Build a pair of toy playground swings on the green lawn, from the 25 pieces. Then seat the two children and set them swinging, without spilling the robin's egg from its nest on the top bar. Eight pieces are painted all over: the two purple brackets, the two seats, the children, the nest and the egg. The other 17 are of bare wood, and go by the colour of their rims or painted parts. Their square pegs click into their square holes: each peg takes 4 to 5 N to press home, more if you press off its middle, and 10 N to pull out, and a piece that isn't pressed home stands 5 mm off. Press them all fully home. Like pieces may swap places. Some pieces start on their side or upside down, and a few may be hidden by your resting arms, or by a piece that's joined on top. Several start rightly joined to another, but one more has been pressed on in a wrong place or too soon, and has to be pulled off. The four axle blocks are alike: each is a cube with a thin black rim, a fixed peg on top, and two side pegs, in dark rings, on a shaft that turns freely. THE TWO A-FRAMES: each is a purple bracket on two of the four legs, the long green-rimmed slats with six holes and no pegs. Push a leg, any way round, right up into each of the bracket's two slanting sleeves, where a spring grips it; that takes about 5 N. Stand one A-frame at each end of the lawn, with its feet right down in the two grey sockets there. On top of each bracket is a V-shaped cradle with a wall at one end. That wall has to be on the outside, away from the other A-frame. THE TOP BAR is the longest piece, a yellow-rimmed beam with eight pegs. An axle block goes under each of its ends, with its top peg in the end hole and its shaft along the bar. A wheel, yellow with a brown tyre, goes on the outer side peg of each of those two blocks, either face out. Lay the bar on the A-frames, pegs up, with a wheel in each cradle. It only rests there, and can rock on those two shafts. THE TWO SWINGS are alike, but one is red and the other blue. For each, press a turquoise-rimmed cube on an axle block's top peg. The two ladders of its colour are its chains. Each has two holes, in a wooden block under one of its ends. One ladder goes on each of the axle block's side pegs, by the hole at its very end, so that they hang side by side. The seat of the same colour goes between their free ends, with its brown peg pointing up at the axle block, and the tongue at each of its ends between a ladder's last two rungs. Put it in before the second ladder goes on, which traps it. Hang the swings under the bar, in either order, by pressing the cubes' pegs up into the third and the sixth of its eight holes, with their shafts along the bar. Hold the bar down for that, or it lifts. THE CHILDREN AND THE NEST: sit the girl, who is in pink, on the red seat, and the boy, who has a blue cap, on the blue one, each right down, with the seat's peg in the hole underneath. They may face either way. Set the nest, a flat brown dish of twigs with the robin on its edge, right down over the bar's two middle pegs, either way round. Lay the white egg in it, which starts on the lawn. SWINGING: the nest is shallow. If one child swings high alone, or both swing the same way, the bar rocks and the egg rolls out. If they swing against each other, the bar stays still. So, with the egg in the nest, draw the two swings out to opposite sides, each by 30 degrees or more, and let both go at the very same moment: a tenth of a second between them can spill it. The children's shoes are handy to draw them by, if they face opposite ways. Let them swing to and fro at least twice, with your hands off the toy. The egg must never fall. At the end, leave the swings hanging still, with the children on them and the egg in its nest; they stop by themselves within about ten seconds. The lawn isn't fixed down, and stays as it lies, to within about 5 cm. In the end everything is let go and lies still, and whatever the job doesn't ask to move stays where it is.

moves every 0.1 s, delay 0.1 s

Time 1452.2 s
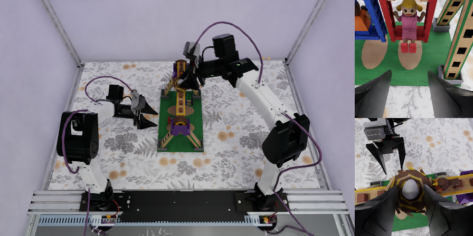C560 R499665385408537515516498599043 L473714371598521501501501400055

R508488499
R513490500
R517490501
R522492501497500499500
R525493500497500499500
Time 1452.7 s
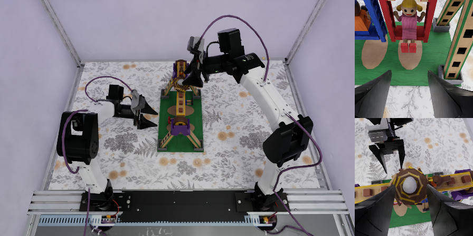C560 R503659386408536516516497599046 L473714371598521501501501400055

R531500501497499499507
R535504501497498500507
R538511502498496501506
R538517502498495503500
R527517499498495503500
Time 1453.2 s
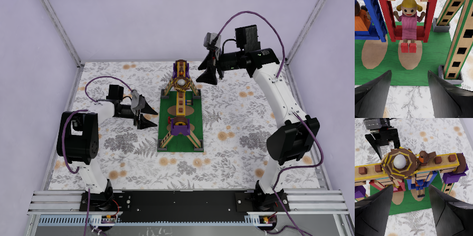C560 R518659389408535518517496598053 L473714371598521501501501400055

R522528499496494503500
R520535500496493503500
R517532500496493503500
R518541505495494504500
R515548506494494505500
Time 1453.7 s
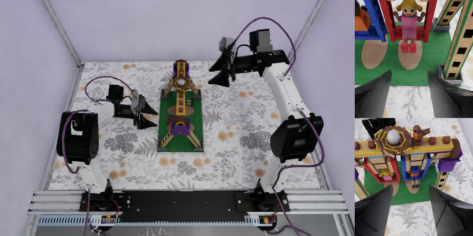C560 R527666391406531514513493599053 L473714371598521501501501400055

R510545503493495504500
R509547505494495505500
R507547505495494505500
R505541504495495505500
R503546505495495505500
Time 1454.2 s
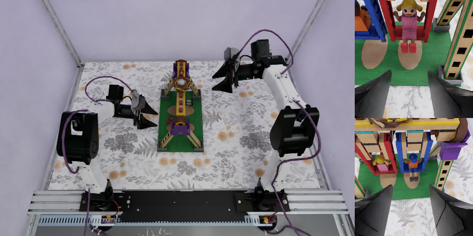C560 R531680394404528510508494599053 L473714371598521501501501400055

R501549504494495506500
R499538502495496505500
R496540503496496505500
R492539503496496505500
R490540504497496505500
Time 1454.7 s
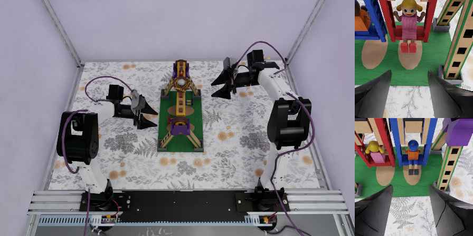C560 R531693395403524505504496600053 L473714371598521501501501400055

R488542504496497505500
R487540503496497504500
R485535502496497504500
R483530502495497504500
R483529499494498504500
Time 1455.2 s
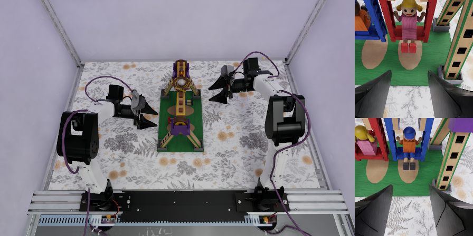C560 R529704398402522505503493600053 L473714371598521501501501400055

R487524498493498503500
R488521498493498502500
R488518499493498502500
R489519497492499502500
R489521495492499502500
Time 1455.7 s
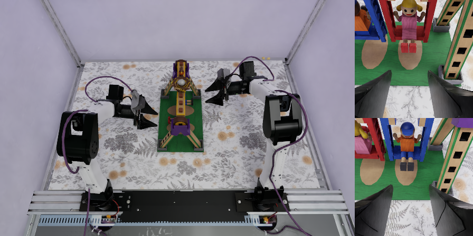C560 R526708399402520505503491600054 L473714371598521501501501400055

R489522494491499501500
R489520495492498501500
R490519496492498501500
R491521495491498500500
R493521494491499500500
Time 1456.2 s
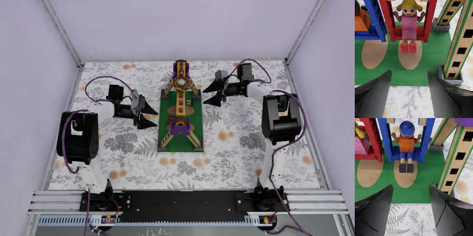C560 R525710399402519505503491600054 L473714371598521501501501400055

R494518493491499500500
R494517493491499500500
R494515494491499500500
R494515493491499500500
R495515493491499500500
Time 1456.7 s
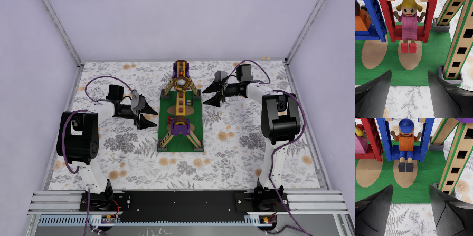C560 R524711399402519505503491600054 L473714371598521501501501400055

R495516493491499500500
R495515493491498500500
R495515493491498500500
R495515493491498500500
R495515493492499500500
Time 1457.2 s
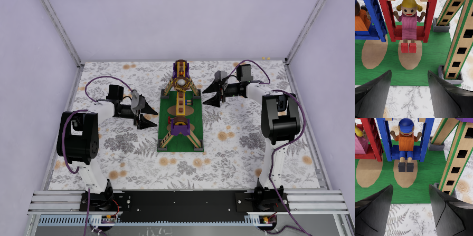C560 R524711399402519505503493600054 L473714371598521501501501400055

R495514493492499500500
R495512494493499500500
R496510494494499500500
R496510495494499500500
R496510495494499500500
R496510495494499500500
R496510495494499500500
R496510495494499500500
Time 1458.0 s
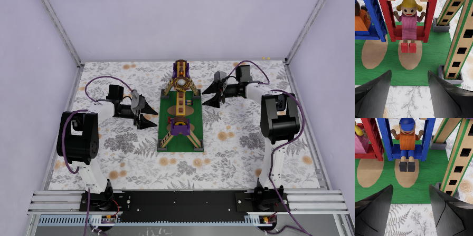C560 R524713399402519504503494600054 L473714371598521501501501400055

R497509495494499500500
R498506496495499500500
R500501497497500500500
hold
R500497500
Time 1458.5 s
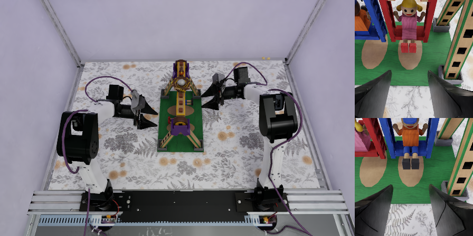C560 R523716397402520502502499600054 L473714371598521501501501400055

R500497500
R499497500 L501501500
R497498500500500501500 L503501500
R496498500 L504501500
R495498500501500502500 L505501500
R495499500500500503500 L506501501
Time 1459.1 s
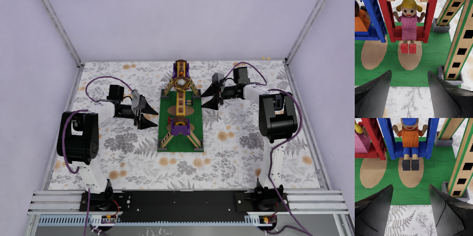C560 R522716397402520502502500600054 L474714371598521500500501400055

R494498501501500503500 L506501501501500499500
R494496502501499503500 L506501502
R494496502502499503500 L506500502
R494497501501499503500 L506499503501500499500
R494499501 L507499503
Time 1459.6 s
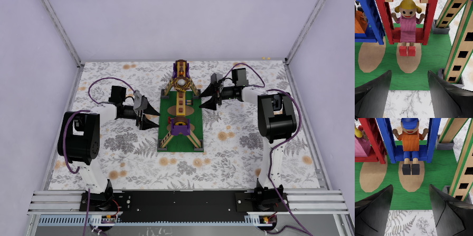C560 R520715397401517502502500600054 L476715371598520500500500400055

R493501500501500503500 L507499502501500498500
R493501500 L507500502
R493501501 L507500502
R494499503501500503500 L507499503
R494499503501500503500 L508499503502500498500
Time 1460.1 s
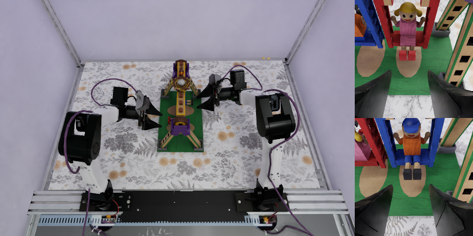C560 R517716397401514501501500600054 L479715371598518499499500400055

R494501502 L507500502
R494501502501500502500 L508501503
R494499502502500502500 L508500503502499498500
R494499501502501503500 L508501503
R494500501 L507502503
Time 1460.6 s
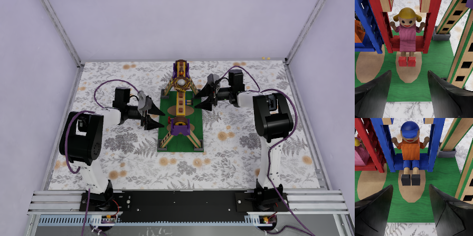C560 R515716397401512501501501600054 L482716371599516499499500400055

R494500502 L507501505501499499500
R494499504502501502500 L507501506
R494499504 L507502505501499499500
R495500503501501502500 L507503504
R495501502 L507503503
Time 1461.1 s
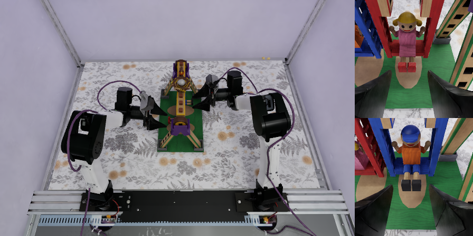C560 R512717397400509500500501600054 L484716371599515498498500400055

R495501502501501502500 L507502504502498499500
R495500502501502502500 L506502505
R495500503502502502500 L506502506502498499500
R495500503502502502500 L505501506502498499500
R496499504502502502500 L505501506502498499500
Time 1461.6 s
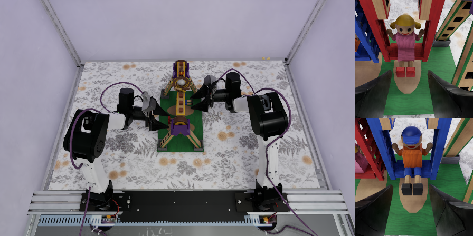C560 R510717397400507499499502600054 L487716371599513497497500400055

R498499504502502501500 L504501505502497500500
R499499503 L503501504502497500500
R500499503 L501501504502497501500
R500499503 L500501505501497501500
R500499503 L500501506501497501500
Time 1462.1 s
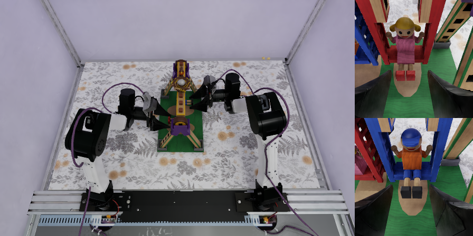C560 R510717397400506499499501600054 L487716371599512497496500400055

R500499503 L500501506501497501500
R500499503 L500501506501497501500
R500500503 L500501506502497501500
R500500503 L500501506501497501500
R500500503 L500501505501497501500
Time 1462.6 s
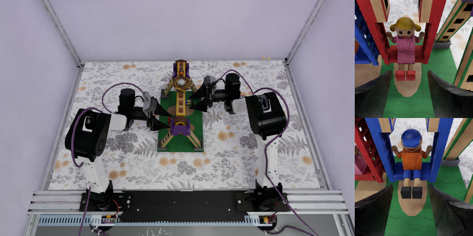C560 R510717397400506500500500600054 L487716371599512497497500400055

R500500503 L500501505501497501500
R500500503 L500501505502497501500
R500500502 L500501505
R500500502 L500501504
R500500502 L500501504
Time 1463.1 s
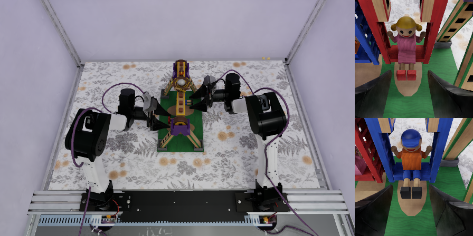C560 R510717397400506500500500600054 L487717371599512498497500400055

R501500503 L500500504
R501500503 L500500504
R501500502 L500500504
R501500502 L500501504
L500500504
L500500503
L500500503
L500500502
L500500502
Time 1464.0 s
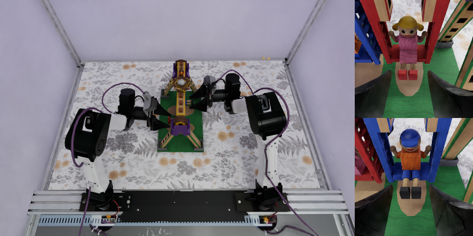C560 R510717397400506501501500600054 L487717372599513498498501400055

L500500502
L500500502
R500500500500500500495 L500500502501499500494
R500500500500500500495 L500500502501499500494
R500500500500500500491 L501500502500500500491
R500499500500500500494 L500501501500500500494
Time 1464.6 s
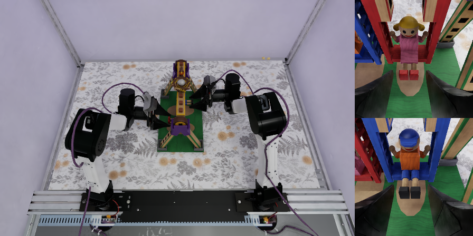C560 R510717398400506501501500600048 L487717372599513499499502400048

L500501501
hold
hold
hold
hold
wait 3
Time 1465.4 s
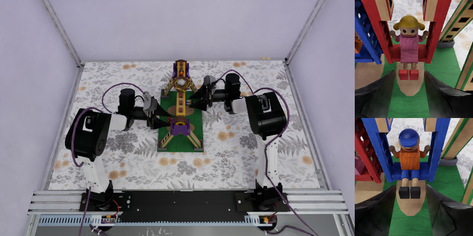C560 R510717398400506501501500600044 L487717372599513499499501400044

hold
R500500500500500500495 L500499501500500500493
R500500500500500500495 L500499501500500500493
R500500500500500500494 L500499501500500500495
hold
hold
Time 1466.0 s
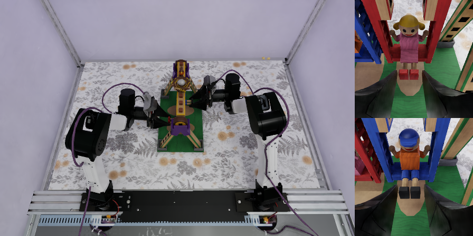C560 R510717398400506501501500600037 L487717372599513499499501400038

hold
hold
hold
hold
hold
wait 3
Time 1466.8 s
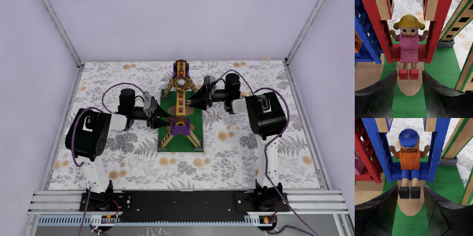C560 R510717398400506501501500600037 L487717372599513499499501400038

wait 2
R500500499500500500495 L501499499501500500495
R499500499500500500495 L502499499501500500495
R499499499500500500492 L502500499501500500492
R499499500500500500492 L502499499501500500492
R499499500500500500492 L502499499501500500492
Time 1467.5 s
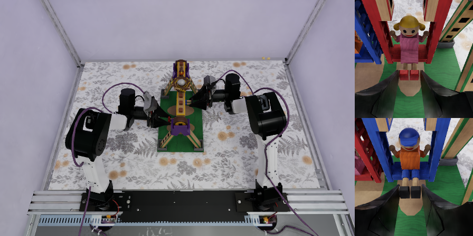C560 R510717398400506501501500600029 L488717372599513499499501400028

R499499499500500501492 L501500500501500500492
R499499499500500501495 L501500500501500500495
R499499500500500500495 L501499500501500500495
R499499500501499500506 L501499500501500500506
hold
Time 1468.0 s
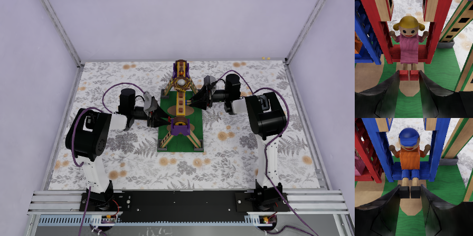C560 R510717397400506501502501600028 L488717372599513499499501400028

hold
hold
hold
hold
hold
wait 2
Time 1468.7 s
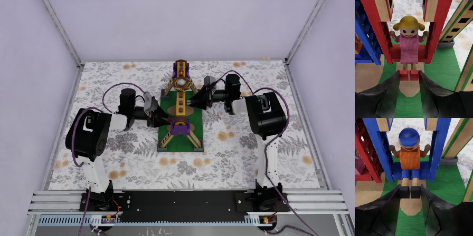C560 R510717397400506501501500600028 L488717372599513499498501400028

hold
hold
hold
hold
R502499502 L497499501
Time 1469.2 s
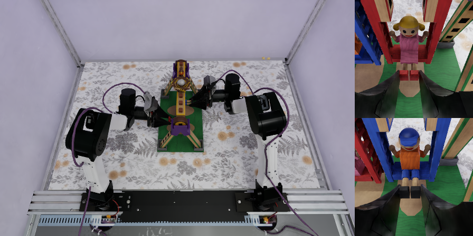C560 R510717397400506501501501600028 L488717372599513499498501400028

R505498504501501499500 L495499502500499501500
R505498503 L494499501
R506498503501501498500 L495499500499500502500
R506498503 L495498500499500503500
R507497503500502497500 L494498500499499503500
R507497502500502497500 L494499499500499503500
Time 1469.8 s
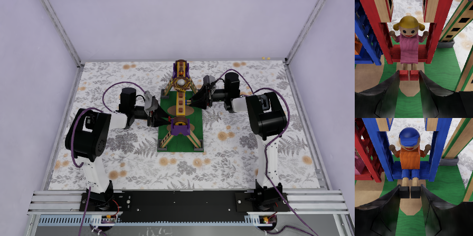C560 R510717398400507499499500600028 L488717372599515498498501400028

R507497502500502497500 L493498499500499503500
R506497502500502497500 L493498500500499503500
R506497502500502497500 L493498500499499503500
R507497502500502497500 L492498500499499503500
R508497502500503496500 L492498500499499503500
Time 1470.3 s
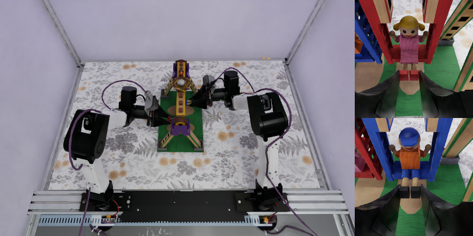C560 R510717397401510499499500600028 L487716372598518498497502400028

R508497502500503496500 L492498500499499504500
R508497502500503496500 L491498500499498504500
R508496503500503496500 L491498500499498504500
R509496503500502496500 L490498500500498504500
R510496503500503495500 L490498500499499504500
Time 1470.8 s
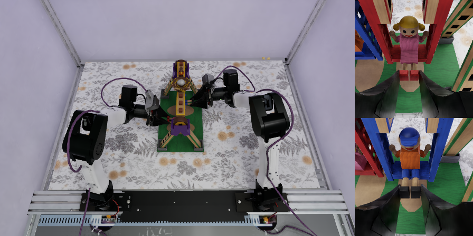C560 R510717397401514499499501600028 L487716372598521498497502400028

R510496502500503495500 L490498500499499504500
R511496502500503495500 L490498500499498504500
R511496502501503495500 L490498499499498505500
R511496503501503495500 L489497500500498505500
R511496502501503495500 L489497500499498505500
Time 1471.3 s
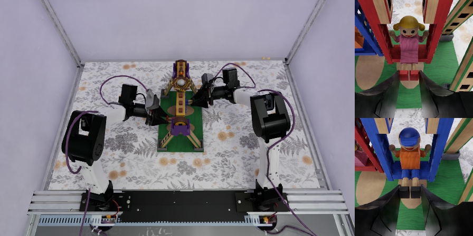C560 R511716397402518498498500600028 L485715372597526497497501400028

R512496502500503495500 L489497500499499505500
R512495502500503494500 L489497500499498505500
R512495502500503494500 L489497499500498505500
R512495502501503494500 L489497499500498505500
R512495502501502494500 L489497500500498505500
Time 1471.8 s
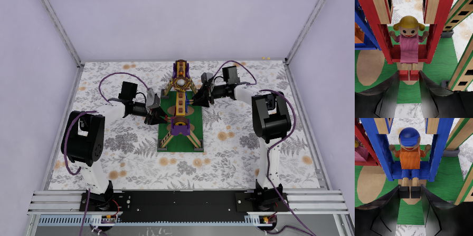C560 R513716397403523498499501600028 L484715372595531498497502400028

R512495502501502494500 L489497500499499505500
R512495502501503495500 L489497500499499505500
R512495501500502495500 L489497499499498505500
R511496502500502496500 L490497499499498504500
R510496502500503497500 L491498499499498503500
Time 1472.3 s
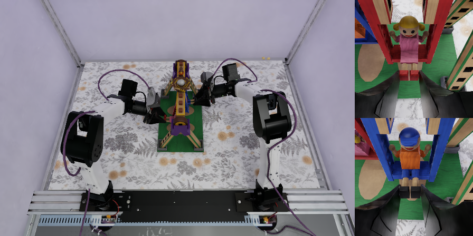C560 R514715397404529498499501600028 L483714372594535497497502400028

R509497502 L492498500
R508497502 L492498500
R508497502 L492498500
R508497502 L492498500
R509497502 L493498500
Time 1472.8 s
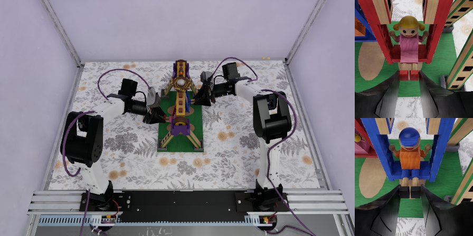C560 R514715397404529498499501600028 L483714372593536497497501400028

R508497502 L493498500
R508497502 L493498500
R507497502 L493498500
R507497502 L493498500
R507497502 L493498500
R507497502 L493498500
R507497502 L493498500
R507497501 L493498500
R504498501 L495499500
R502498500 L498499500
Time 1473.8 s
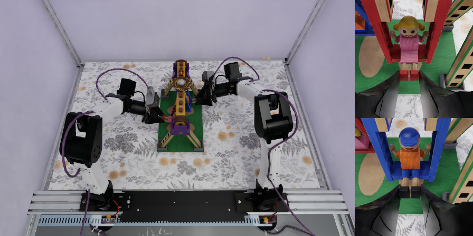C560 R516714398405530501501500600028 L481713372593537499498501400028

hold
hold
R499498499501499499500 L500499500501501501500
R499498499501499498500 L500498499501501502500
R500497499501499496500 L499497499501501504500
R501496500501499495500 L498497498500501505500
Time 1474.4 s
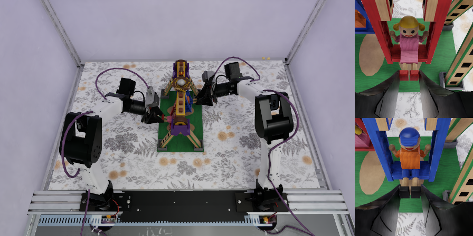C560 R516714397405531501501500600028 L481713372592539498498501400028

R503495500501499493500 L497496498500501506500
R503495500500499493500 L496496498500501506500
R504494500501499492500 L496496497500501507500
R504494499501499492500 L496495497500501508500
R504493499501499491500 L495495497500500508500
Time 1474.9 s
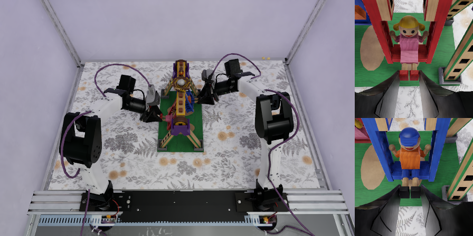C560 R518713397408539501501501600028 L479711372589546498498500400028

R504493499501499491500 L496494497500501508500
R504493499501499491500 L496495497500501508500
R504493499501498491500 L497495497501501508500
R503493499502498491500 L498496497500501508500
R502493499502498491500 L498495497500501508500
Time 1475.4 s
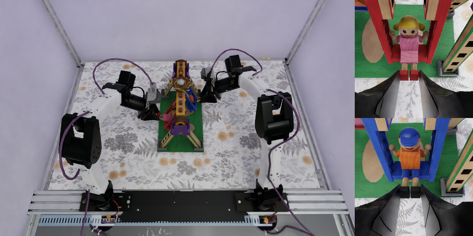C560 R521711397412548501502501600028 L476709372584554499498501400028

R501495499502498492500 L498495498500501507500
R501495500502498493500 L498496498500501507500
R500496500502498495500 L500498497500501505500
R498497501502498496500 L501499498501501503500
R497499501501498497500 L502500498
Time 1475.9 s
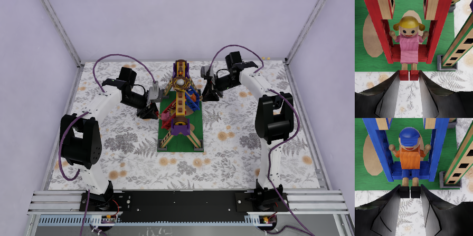C560 R523709397416554501502501600028 L475707372580560499498501400028

R497499501502498498500 L502500498
R496500501 L502500498
R496500501 L502501498
R496500501 L502501498
R496500501 L502501499
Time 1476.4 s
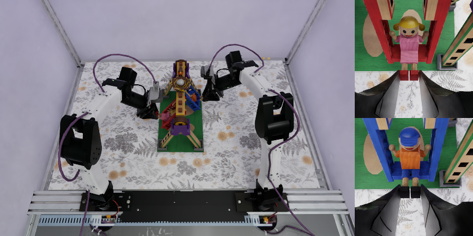C560 R524709397416554501502501600028 L475707372579561499498502400028

R495500501 L502501498
R495500501 L502501499
R496500501 L502501499
R496500501 L502501499
R496500502 L502501499
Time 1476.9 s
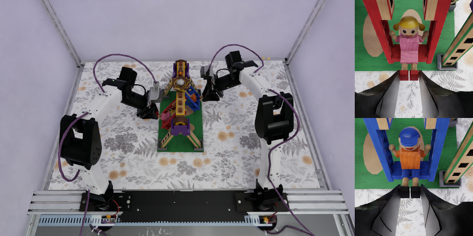C560 R523709397416555501501500600028 L475707372579561499498502400028

R496500501 L502501499
R496500501 L502501499
R496500502
R496500502
R497500502
R497500502
R497500501
R496500501
R496500502
R496500501
R496500501
R496500501
R498498501501499497500 L498499499499500502500
R499497501501499495500 L497498499499500504500
R501495501501499494500 L496495499499500506500
R502495501500499493500 L495493500500500508500
R502495501500499493500 L495492501500500509500
R501496501500499493500 L495492501500500509500
